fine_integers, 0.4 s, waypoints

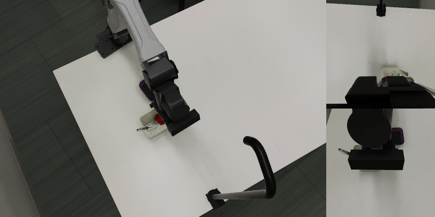R 362 -51 98, 35 -3 -94, -7 -100 0, 1. Camera 569 -225 1041, -23 18 -96, 59 81 1
36172,-5135,9840,30752,-1032,5522,70

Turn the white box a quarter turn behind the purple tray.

36768,-5008,12367,30593,-1557,5874,0
